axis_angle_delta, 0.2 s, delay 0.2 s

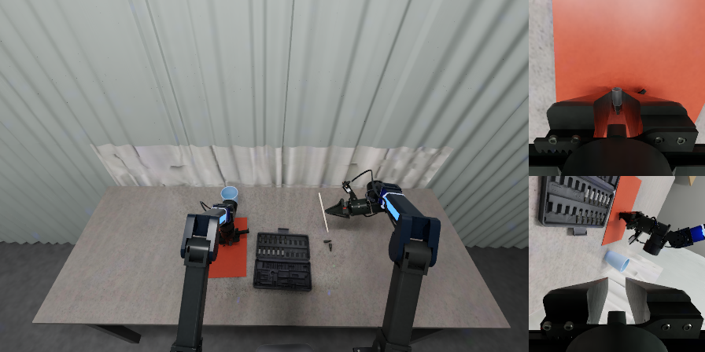R 458 -196 231, 17 87 -47, -30 50 81, 21. L 448 197 15, 0 0 -100, -15 99 0, 11. Camera -56 67 1016, 67 -2 -74, -3 -100 0

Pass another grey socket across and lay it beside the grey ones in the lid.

right position: 0.0 0.0 0.0; rotation: -0.38 -0.90 0.24 0.1; gripper: 2.2
left position: 0.0 0.0 2.1; rotation: -0.89 -0.09 -0.45 0.6; gripper: 0.0
